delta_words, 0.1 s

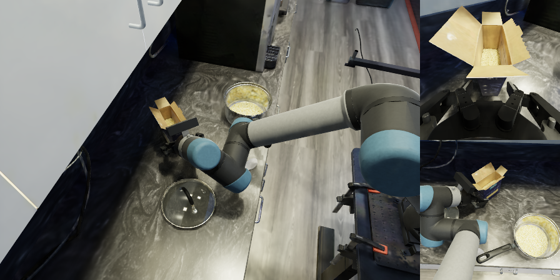R -109 781 620, -33 67 67, 89 0 45, 70. Camera 836, 0 78 63, 100 0 0

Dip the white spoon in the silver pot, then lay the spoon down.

R right 17 up 31 near 29 tipnear 1 cw 1 close 40
